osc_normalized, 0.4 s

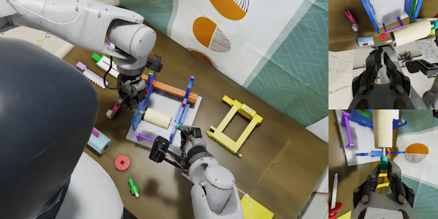R 370 -107 175, 51 62 -60, 69 12 72, 18. L 332 58 215, -35 -15 -92, -4 -98 18, 1. Camera 113 -203 1105, 28 19 -94, 55 -83 0

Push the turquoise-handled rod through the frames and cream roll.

[0.000, 0.000, 0.000, 0.000, 0.000, 0.000, 1.00, -0.001, -0.002, -0.071, 0.001, -0.005, -0.003, 0.98]
